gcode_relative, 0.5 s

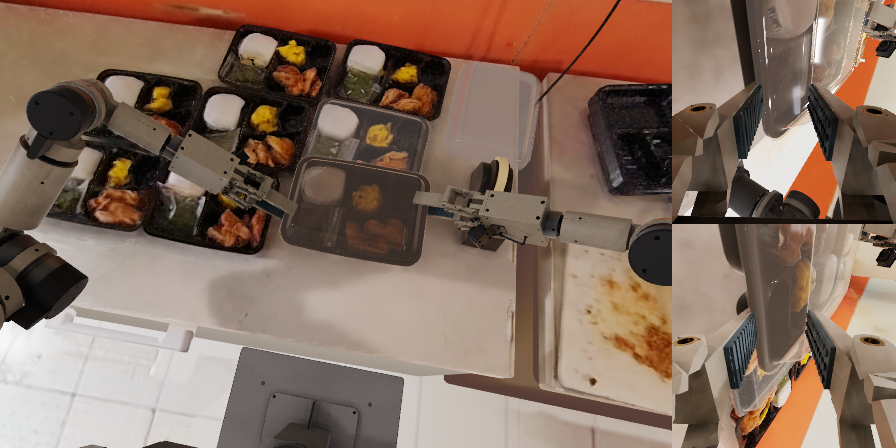R 484 -156 136, 23 83 -50, 2 51 86, 32. L 436 75 135, -16 -84 -51, -3 -51 86, 30. Camera 192 -61 764, 35 7 -94, 17 -98 -1

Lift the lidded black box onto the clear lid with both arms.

T1 G91 G1 X25.4 Y-0.3 Z0.5 A-0.3 B-1.0 C-2.1 S21.8
T2 G91 G1 X27.0 Y0.4 Z0.1 A0.0 B-2.0 C2.8 S25.2
